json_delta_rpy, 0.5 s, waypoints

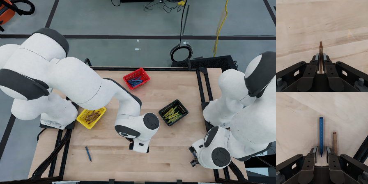R -253 -330 22, 3 -6 -100, 46 -89 7, 18. L -169 27 77, -10 22 -97, 16 97 20, 8. Camera -312 4 1016, 44 1 -90, 1 -100 -1

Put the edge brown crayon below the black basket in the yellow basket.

{"right": {"position": {"x": -0.1, "y": -0.2, "z": -0.1}, "rotation": {"roll": 0.0, "pitch": 0.1, "yaw": 0.0}, "grip": 0.21}, "left": {"position": {"x": 55.1, "y": 86.5, "z": 24.0}, "rotation": {"roll": 4.1, "pitch": 3.6, "yaw": -3.2}, "grip": 0.00}}
